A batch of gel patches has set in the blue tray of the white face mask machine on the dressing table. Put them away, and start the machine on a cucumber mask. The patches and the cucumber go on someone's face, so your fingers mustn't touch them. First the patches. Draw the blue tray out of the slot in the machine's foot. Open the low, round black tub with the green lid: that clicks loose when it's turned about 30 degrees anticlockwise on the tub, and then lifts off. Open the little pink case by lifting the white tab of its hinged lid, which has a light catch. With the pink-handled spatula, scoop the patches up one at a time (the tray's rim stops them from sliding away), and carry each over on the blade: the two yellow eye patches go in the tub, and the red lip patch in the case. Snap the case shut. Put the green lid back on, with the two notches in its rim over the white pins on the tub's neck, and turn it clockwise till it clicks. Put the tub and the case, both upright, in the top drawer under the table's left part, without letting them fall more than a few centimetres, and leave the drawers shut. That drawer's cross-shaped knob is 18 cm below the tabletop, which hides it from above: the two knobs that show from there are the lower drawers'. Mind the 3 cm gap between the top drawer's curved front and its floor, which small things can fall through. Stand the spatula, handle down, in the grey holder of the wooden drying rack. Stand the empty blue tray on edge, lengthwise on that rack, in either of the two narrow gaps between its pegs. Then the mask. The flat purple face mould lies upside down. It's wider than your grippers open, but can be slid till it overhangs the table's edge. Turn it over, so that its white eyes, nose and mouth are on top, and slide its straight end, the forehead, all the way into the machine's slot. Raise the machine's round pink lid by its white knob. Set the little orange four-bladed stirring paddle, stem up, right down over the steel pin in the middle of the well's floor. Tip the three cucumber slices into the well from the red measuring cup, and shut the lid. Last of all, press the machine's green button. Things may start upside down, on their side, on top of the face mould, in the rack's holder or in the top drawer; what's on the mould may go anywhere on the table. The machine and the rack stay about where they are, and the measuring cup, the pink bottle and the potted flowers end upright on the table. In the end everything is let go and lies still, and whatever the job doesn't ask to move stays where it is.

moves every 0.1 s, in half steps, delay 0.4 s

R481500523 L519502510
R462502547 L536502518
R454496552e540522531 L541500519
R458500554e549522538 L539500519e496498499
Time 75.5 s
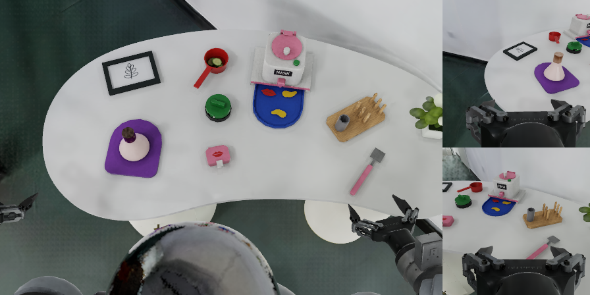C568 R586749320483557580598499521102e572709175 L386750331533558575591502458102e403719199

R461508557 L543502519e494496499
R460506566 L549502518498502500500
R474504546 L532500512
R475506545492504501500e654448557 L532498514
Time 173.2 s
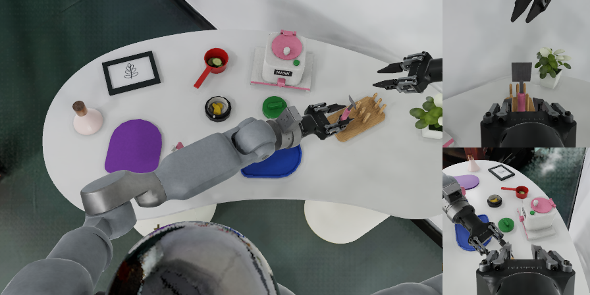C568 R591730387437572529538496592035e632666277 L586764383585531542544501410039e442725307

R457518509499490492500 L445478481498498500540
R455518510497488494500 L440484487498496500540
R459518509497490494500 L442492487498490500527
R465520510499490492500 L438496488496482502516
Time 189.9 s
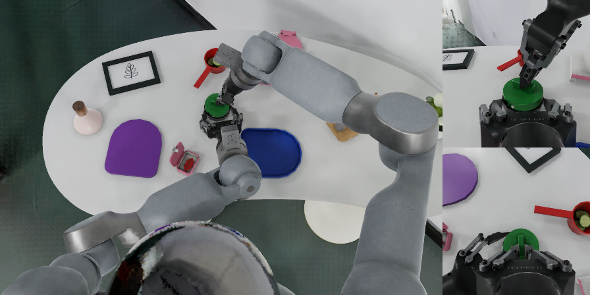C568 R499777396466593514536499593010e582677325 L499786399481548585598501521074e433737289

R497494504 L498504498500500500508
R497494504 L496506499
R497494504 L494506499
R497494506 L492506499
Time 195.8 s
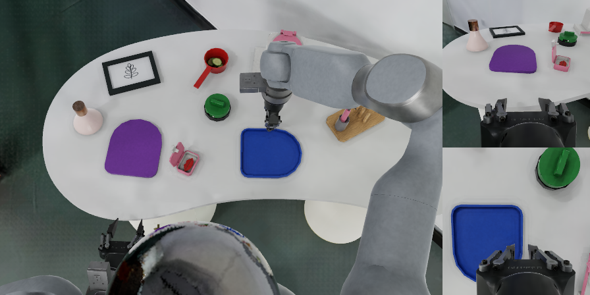C568 R535780380501600501501499600023e576646327 L444780314504554584600498496060e362692236

L494578499
L490552499
L495550505
L499564510
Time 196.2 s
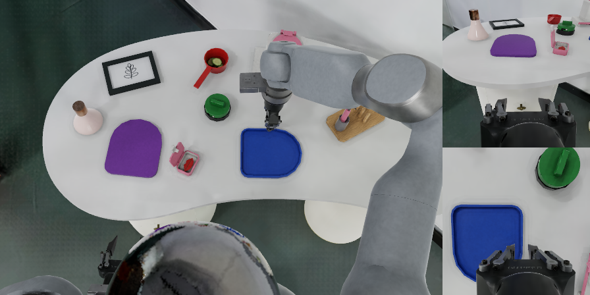C568 R535780380501600501501499600023e576646327 L443789307504553585600499495060e364694231

L498578512
L493552509e524530483
L497546521e527530487
L500552534
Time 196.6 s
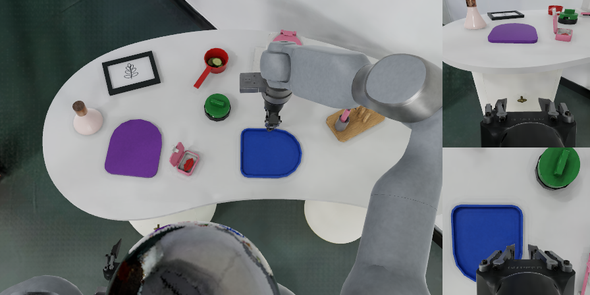C568 R535780380501600501501499600023e576646327 L443800307504552585600500495060e368701227

L499556538
L496542529
L495534525
L497528525
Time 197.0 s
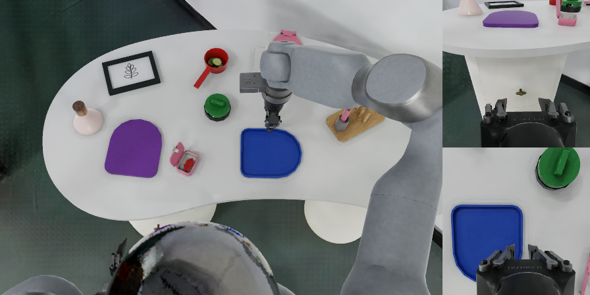C568 R535780380501600501501499600023e576646327 L444811311505553585600499495060e374709225

L497522525
L498520518
L498516516
L498514512
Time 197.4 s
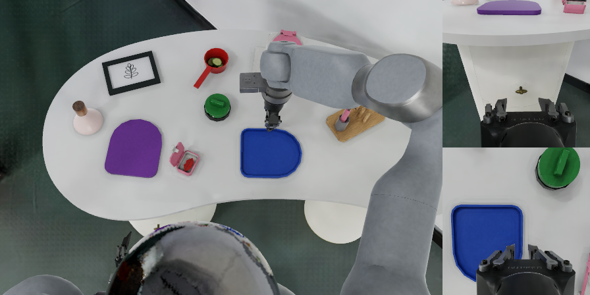C568 R535780380501600501501499600023e576646327 L445818317504552585600500495060e378715226

L495512511
L497512510
L497510510e511508495
L497510510e511508493
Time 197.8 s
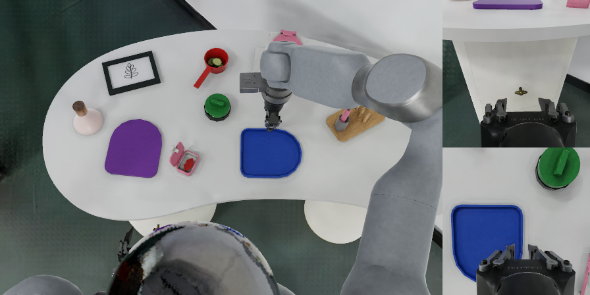C568 R535780380501600501501499600023e576646327 L446821320504552585600500495060e380718228

L495508505
L496508499
L496504499
L498504500
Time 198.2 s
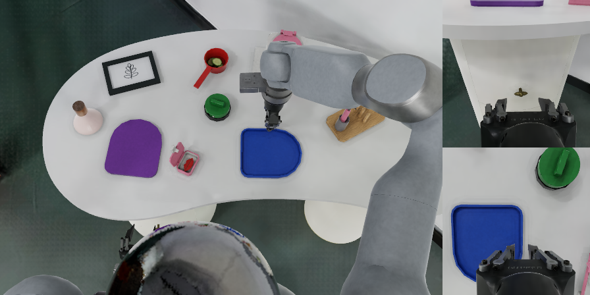C568 R535780380501600501501499600023e576646327 L446823323504552585600500495060e382719228

L498502500
L496502501
L496502501
L496502501
L496502501
L496502501
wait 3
R500504502
R500510502
R500512500
R500514498
R500514500
R500514500
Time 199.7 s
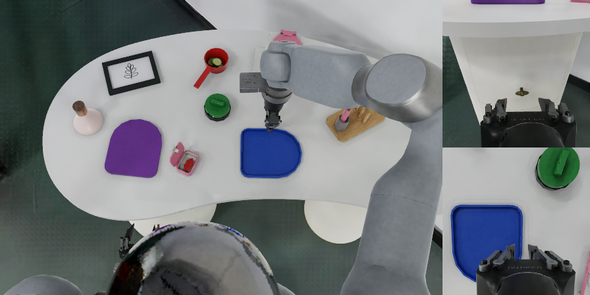C568 R535780380500600501501499600023e576646327 L445824323504553585600500495060e382720227

R500514500
R500514500
R500514500
R500514500
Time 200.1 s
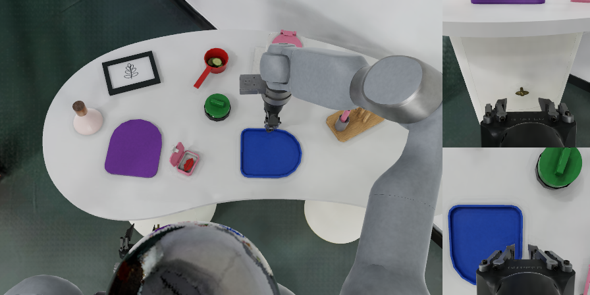C568 R535782380500600501501499600023e576647327 L445824323504553585600500495060e382720227

R500516500
R500510500
R500500500
R500500500
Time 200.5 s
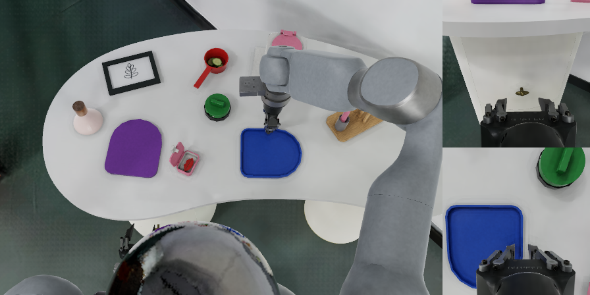C568 R535785380500600501502499600023e575649328 L445824323504553585600500495060e382720227

R500498500
hold
R500500500500500500476 L503516520
R500500498500500500476 L505534540
R500500498500500500485 L504534548
L499530542
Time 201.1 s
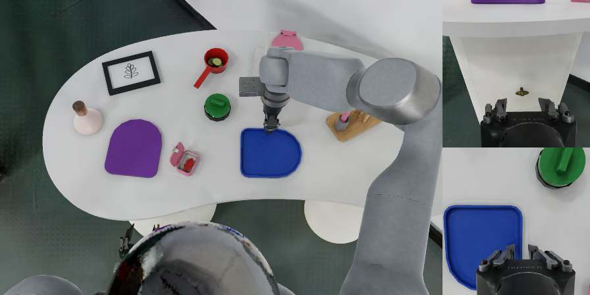C568 R535785380500600501502499600024e575650328 L445824323504553585600500495060e383720228

L500524534
L500520534
R502484502512500500497 L501516524
R502468502524500499497 L500512518e516512500
